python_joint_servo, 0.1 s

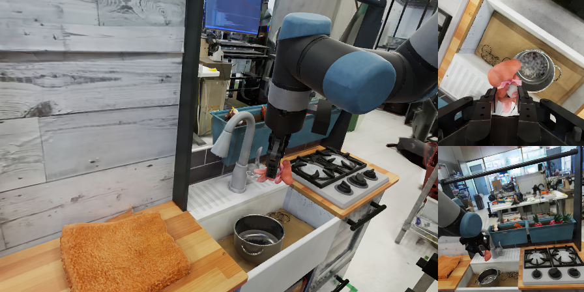R joints -192 -45 103 -155 -98 -227, 649 -40 229, 10 -17 -98, -54 82 -20, 24. Camera 321 395 509, 70 -58 -43, -58 -80 14
arm.servo_j([-3.355, -0.792, 1.793, -2.706, -1.717, -3.953])
arm.gripper.move(0.024)

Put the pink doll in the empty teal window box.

arm.servo_j([-3.496, -0.961, 1.831, -2.754, -1.482, -4.206])
arm.gripper.move(0.000)
